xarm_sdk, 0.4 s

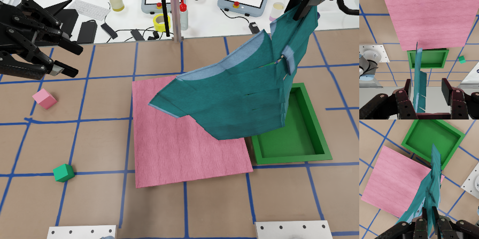R 416 -177 623, 0 0 -100, -83 -56 0, 12. L 424 179 537, 0 -64 -77, 100 1 0, 51. Camera 177 -21 805, 41 4 -91, -3 -100 -5
right.set_servo_cartesian([416.2, -177.0, 622.7, -179.9, -0.2, -55.8])
right.set_gripper_position(114)
left.set_servo_cartesian([424.4, 179.0, 536.9, -179.7, 39.7, 90.8])
left.set_gripper_position(484)

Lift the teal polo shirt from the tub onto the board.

right.set_servo_cartesian([416.0, -177.0, 622.9, -179.9, -0.2, -55.9])
right.set_gripper_position(0)
left.set_servo_cartesian([426.5, 162.1, 508.4, -179.3, 44.1, 87.8])
left.set_gripper_position(481)
